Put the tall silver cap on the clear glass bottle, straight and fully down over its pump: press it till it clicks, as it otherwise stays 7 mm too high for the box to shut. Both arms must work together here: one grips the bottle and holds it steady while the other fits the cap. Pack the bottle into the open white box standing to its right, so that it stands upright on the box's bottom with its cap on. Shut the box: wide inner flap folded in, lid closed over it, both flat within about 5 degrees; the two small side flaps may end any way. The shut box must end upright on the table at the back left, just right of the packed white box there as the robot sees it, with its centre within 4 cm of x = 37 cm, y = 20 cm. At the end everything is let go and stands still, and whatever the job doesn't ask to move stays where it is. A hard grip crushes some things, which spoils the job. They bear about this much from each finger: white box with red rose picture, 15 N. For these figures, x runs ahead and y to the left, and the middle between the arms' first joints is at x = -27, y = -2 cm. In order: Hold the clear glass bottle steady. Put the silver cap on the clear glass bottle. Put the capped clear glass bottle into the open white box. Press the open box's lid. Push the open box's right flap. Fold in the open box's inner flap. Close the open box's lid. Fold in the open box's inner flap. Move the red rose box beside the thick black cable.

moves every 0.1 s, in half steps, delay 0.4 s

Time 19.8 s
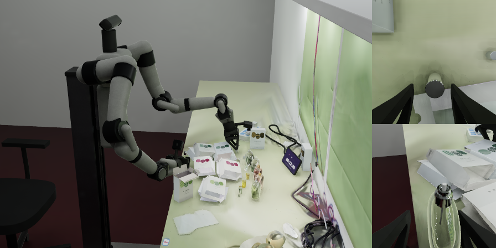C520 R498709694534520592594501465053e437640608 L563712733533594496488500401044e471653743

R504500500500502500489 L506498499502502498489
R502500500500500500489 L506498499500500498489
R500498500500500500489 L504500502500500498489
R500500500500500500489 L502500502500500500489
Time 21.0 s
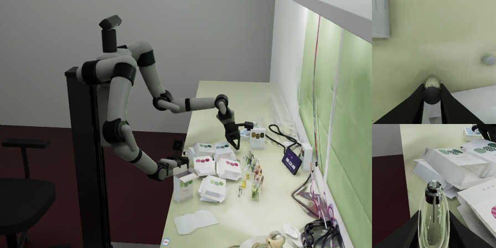C520 R499709693536520591593500464028e437640608 L564712732534594495488499401019e472652742

hold
L502486500500502496500
L504472500499504492500
L504460498499504490500
L497458494497506490500
L495450494497508486500
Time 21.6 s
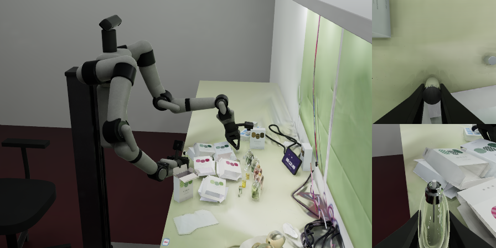C520 R499709693536520591593500464028e437640608 L564712732534594495488499401019e472652743

L493444495496512484500
L487438491496514482500
L481436490496516482500
L461456478497522490500
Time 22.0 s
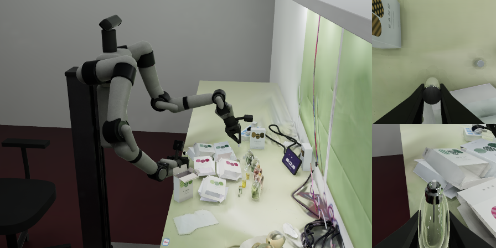C520 R499709693536520591593500464028e437640608 L566702732543590493484500401019e469654746

L446474470498526498500
L434490465500528502500
L432494467502526502500
L436498469500524504500
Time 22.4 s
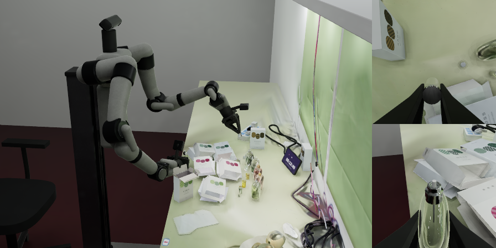C520 R499709693536520591593500464028e437640608 L564689730554583486474500403019e463657753

L436498469500524504500
L436494467500524502500
L436496467500524502500
L436500469500524504500e485480548
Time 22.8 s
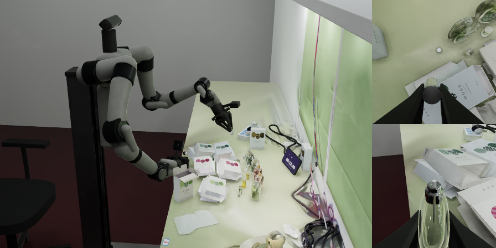C520 R499709693536520591593500464028e437640608 L553685723551582475456500410019e457658761

L434498465500526502500e489474551
L457496478502518498500
L466494482506518501500
L455498475509522505500
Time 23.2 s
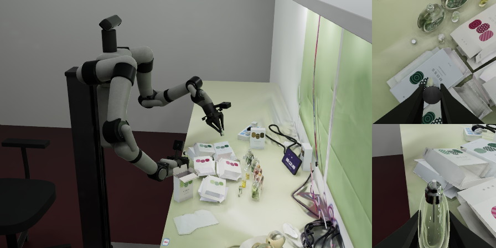C520 R499709693536520591593500464028e437640608 L540684715545583467441500419019e452657768

L444492464509530505500
L442494466511532505500e532440539
L460498480509522505500e530446533
L472494487510520501500
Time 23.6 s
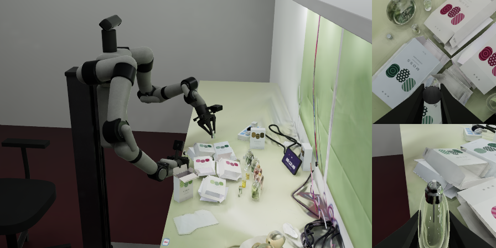C520 R499709693536520591593500464028e437640608 L529684709537585462428500430019e452651776

L460500480514526502500
L461498474506522503500
L472494479508520501500e535450508
L459498476512526503500e543440503
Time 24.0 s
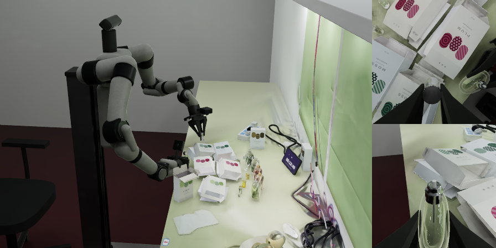C520 R499709693536520591593500464028e437640608 L518683703526588460417500444019e456643781

L467494477508520501500
L486494485506514499500
L474500483506518501500e529460493
L469498477504518504500e533456490
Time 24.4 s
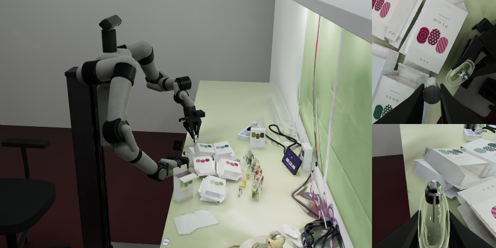C520 R499709693536520591593500464028e437640608 L508684697516591462408500460019e462636782

L493492487504510500500
L501500492504506498500
L493508489502506500500
L491510491e515474494
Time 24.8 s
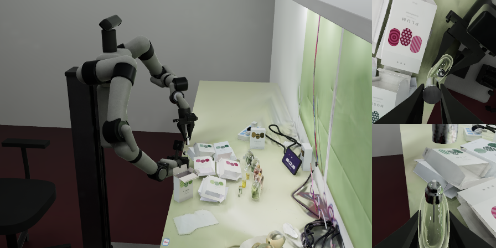C520 R499709693536520591593500464028e437640608 L500685694508593465404499473019e467629781

L499508494e516468496
L510502499
L512506499
L506510497
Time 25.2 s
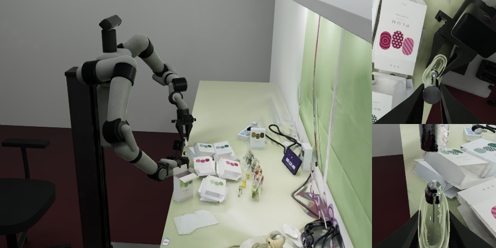C520 R499709693536520591593500464028e437640608 L499686692507594467403499477019e470625780

L500512498
L500508496e506490497
L502504496e506488497
L506498497
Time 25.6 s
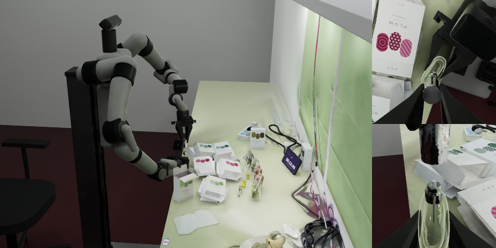C520 R499709693536520591593500464028e437640608 L499688692507594467403499477019e472622780

L508496495
L506496495
L506496495
L504498498
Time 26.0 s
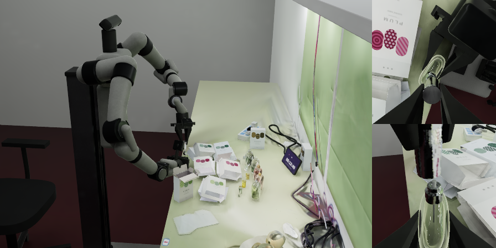C520 R499709693536520591593500464028e437640608 L498690692506594467403499477019e472621780

hold
hold
hold
L500504498
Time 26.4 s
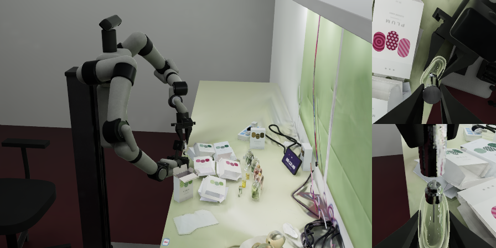C520 R499709693536520591593500464028e437640608 L499689692507594467403499478019e472621780

L498508496
L496512496
L496516498
L494518501
L490518499
L490512497
L490514499
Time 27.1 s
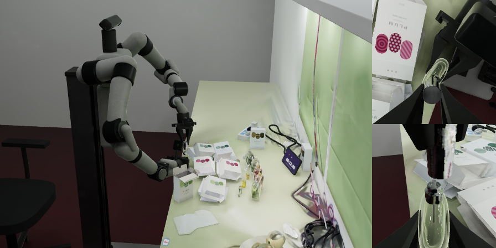C520 R499709693536520591593500464028e437640608 L500690691508594467403500477019e472621779

L492514499
L492514499
L492512499
L492512501
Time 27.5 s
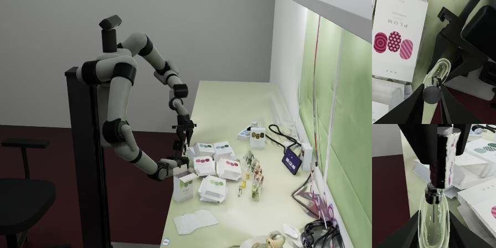C520 R499709693536520591593500464028e437640608 L500692691509594467403501477019e472622779

L490512503
L490512503
L492512503
L492512505
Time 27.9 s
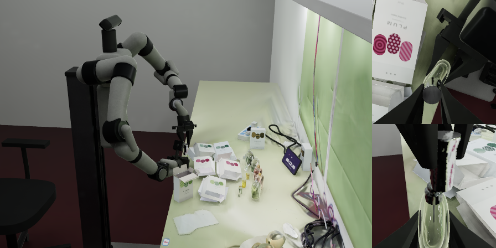C520 R499709693536520591593500463028e437640608 L500692691509594466403501477019e472622779

L492512505
L490512505
L490512505
L490512505
L490512505
L490512505
L492512505
L490506503
L490500505
L490494505
L492488501
L492492503
L496492502
L498496504
L498496504
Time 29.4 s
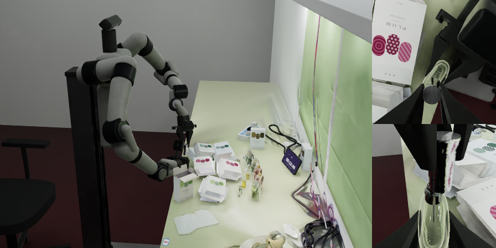C520 R499709693536520591593500463028e437640608 L499692691508594466403500477019e472622779

L496496504
L496496504
hold
hold
hold
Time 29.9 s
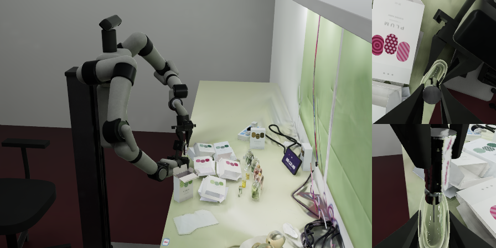C520 R499709693536520591593500463028e437640608 L499692690508594466403500477019e472622779

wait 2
L500502500
L500504500
L500506500
L500508500
L500510498
L500508496
L498510498
L498512498
L498512496
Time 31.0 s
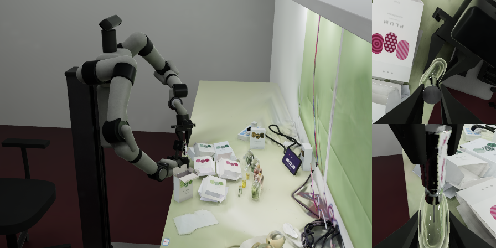C520 R499709693536520591593500463028e437640608 L499692691507594467403500477019e472622779

L498512496
L498508496
L498506496
L498506496
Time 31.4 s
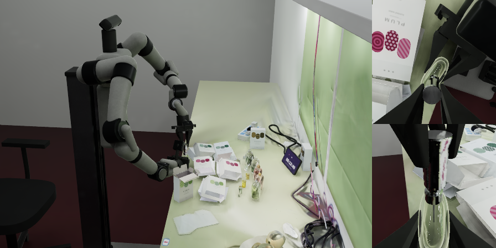C520 R499709693536520591593500463028e437640608 L499693692508594467403500477019e472622779

L498506496
L498504496
hold
hold
hold
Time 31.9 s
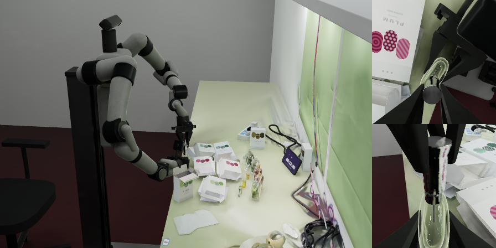C520 R499709693536520591593500463028e437640608 L499694691508594467403500477019e472622779

hold
L500504500
L500510500
L500510500
L500510500
L500514500
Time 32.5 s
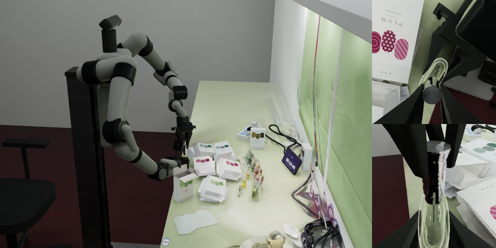C520 R499709693536520591593500463028e437640608 L499694691507594467403500477019e472623779

L498514500
L498512502
L496506500
L496506502
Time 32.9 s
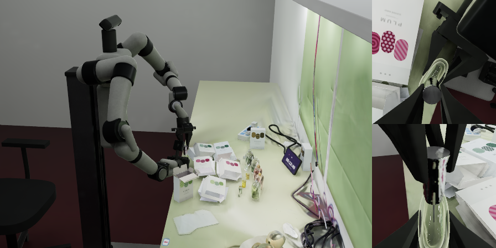C520 R500709693536520591593500463028e437640608 L499695691508594466403500477019e472623779

L498504502
L498504502
L496506502
L498506502
L496504502
L496504502
L496504502
L496504502
L498504502
L498504500
R498500500500500500520 L496504502500502500531
R498500500500500500520 L496504502500502500531
R500500500500500500513 L498500500500500502520
L504496498
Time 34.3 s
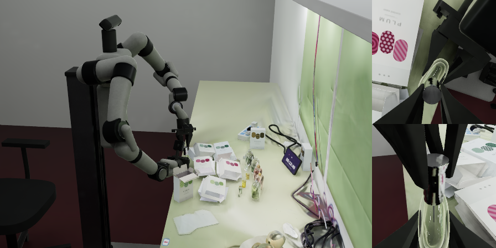C520 R500709693536520591593500463028e437640608 L499696691508594466403500477019e472623778

L504498502
L502498500
hold
R499494488494500503500 L500486504
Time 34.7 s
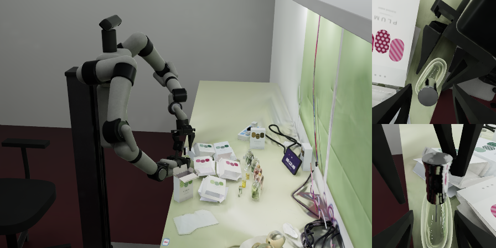C520 R499710693536520591593500463046e437640608 L498697691507594467402500478048e472623778

R494488479490500503500 L499472508
R490480463484500504500 L498460516
R491484451479502506500 L498454522
R493476454479504508500 L505462526502502498500
R498472460481504506500 L507474525500502498500
R499474472484498504500 L513482527490508499500
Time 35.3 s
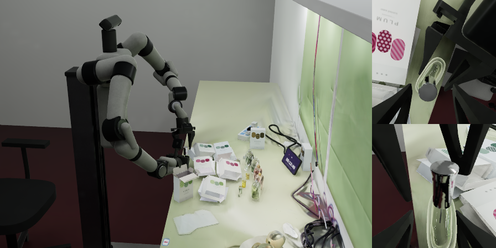C520 R497707691534526590594500465046e437635605 L498693692506594466402498478048e471621780

R502482478484496504500 L517486524482516500500
R500480486480488504500 L525490544480520500506
R495474490476480505500 L527494549474524503506e460430541
R501466492472476503500 L535498561476524501506e461442532
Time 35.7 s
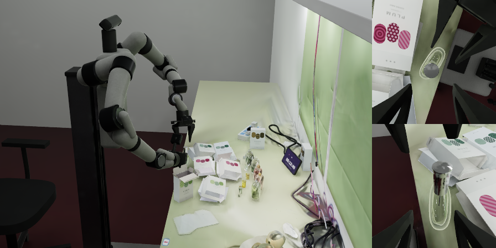C520 R495703685532538587594500465046e436624600 L498688695505593464402498480048e470615784

R503464494472474503500 L535498563476522501500
R504464498472474503500 L530494553474524501505
R504466500470474503500 L530498555474524503500
R502470504472472503500 L526502554474524505505
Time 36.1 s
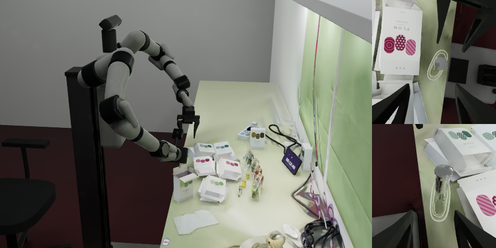C520 R494699683522552583597499475046e438615597 L503684701497584446400494497054e464603792

R505472510474472501500 L525500550472524503500
R503478512477474496500 L523500546472524503505
R501484512481474492500 L520500540472524505500
R501490510483470490500 L515500525476520505500
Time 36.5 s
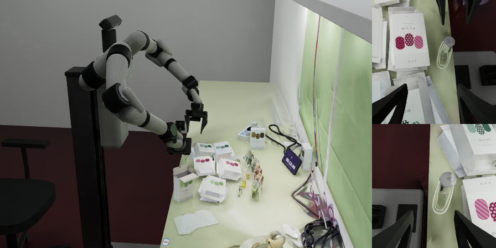C520 R494693682503571571600500496046e442605597 L512682713483570431402496519060e460601795

R503492510483468488500 L512500517482514504500
R505492510480468486500 L502500504490508501500
R505492508480468486500
R505492510483468488500 L498500496
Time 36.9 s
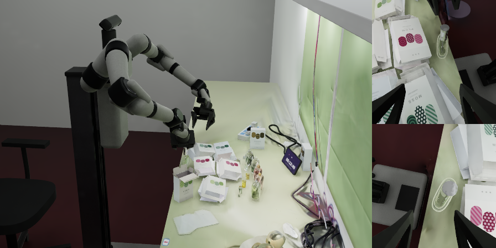C520 R495690683494579560599497513046e447601599 L517681722472559424406498534064e461607794

R505494512483468488500 L498500496
R505498512480468486500 L498500496
R507498509480468486500 L498502496
R507496511482468486496
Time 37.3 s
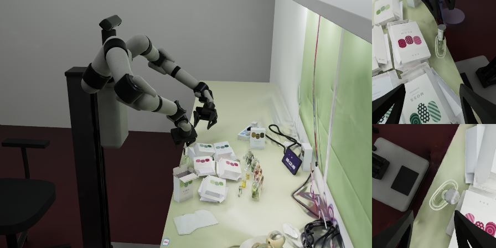C520 R495689685489587548593492536046e451599602 L518681724468554422407499538064e462611793

R509496509482468486500
R505498512481466488500
R507498511481466488500
R507496513483468488500
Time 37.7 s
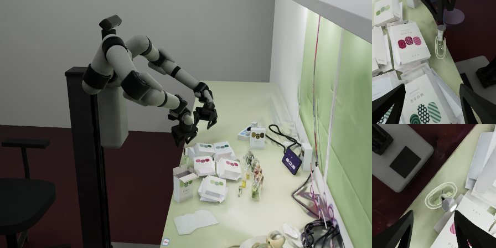C520 R496688687488594533581490558046e457597606 L518681724468554422408499538064e462611793

R507498511485472488500
R505498508489480491500e513500513
R503500506487480493500
R503500508487476491500
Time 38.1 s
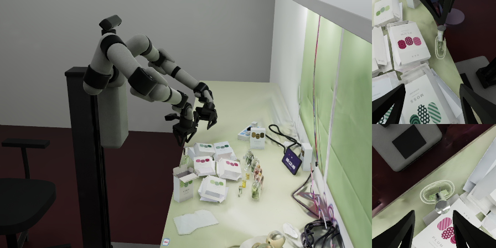C520 R497687690491598516562493578043e462595612 L518681724467554422408500538064e462611793

R503496512491480491500
R502498504491484493500
R504500502489484493500
R502500504494490497500
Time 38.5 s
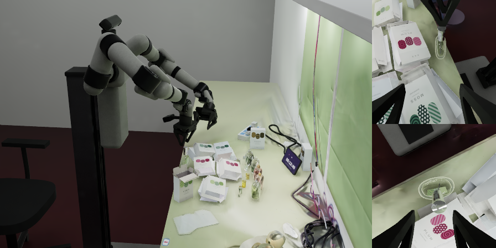C520 R498687691495600507551496586043e465594615 L518681724468554422408500538064e462611793

hold
R502500496
hold
hold
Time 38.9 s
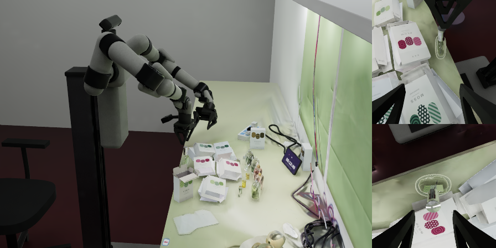C520 R498687692499600501541499591043e467593618 L518681724468554422408500538064e462611793

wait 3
R504512496500496500500
R505524491500494500500
R506520495
R498516504
R501516508504496500500
R500518504
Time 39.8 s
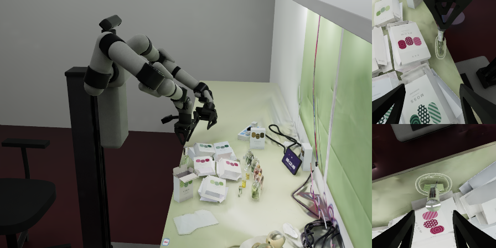C520 R499688691499600500539501592043e468593618 L518682724468554422408500538064e462611793

R498514504
R499510506
R501510508
R499512506
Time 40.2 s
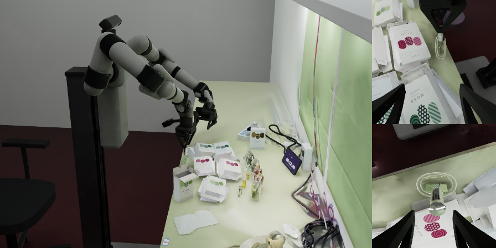C520 R500691690499600499538501593043e468595619 L518682724468554422408500538064e462611793

R499514506
R499512506
R499508506502498500494
R499504508502498498494
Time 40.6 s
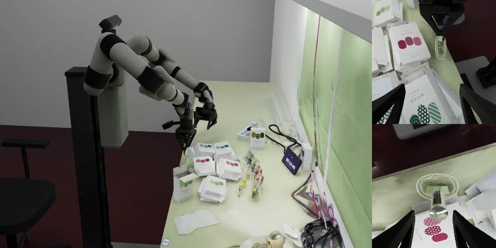C520 R500694690499600499538501593043e469596619 L518682724468554422408500538064e462611793

R501502506502498498489
R499500506502500500489
R501500508504500500489
R501500508504500500489
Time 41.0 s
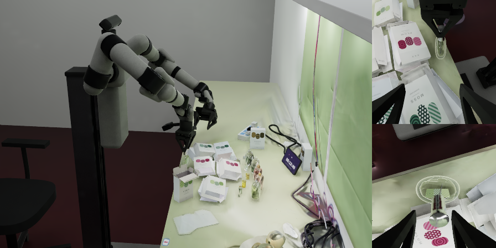C520 R500695690499600499537501593038e469597619 L518682724468554422408500538064e462611793

R501500506502500500489
R500500502500500500490
R500500502500500500491
R500500502500500500494
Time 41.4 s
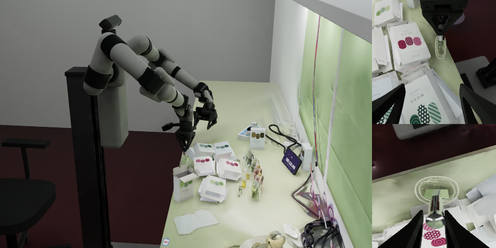C520 R500696690499600500537500593020e469597620 L518681724468554422408500538064e462611793

R500500500500500500504
hold
hold
hold
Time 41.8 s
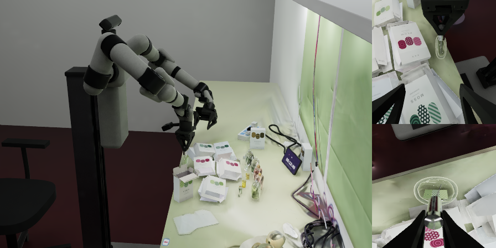C520 R499696690499600500536500593019e469597620 L518681724468554422408500538064e462611793

hold
R500486500
R500470500
R502446502
R504428500
R507422491
R502422486
R502444486
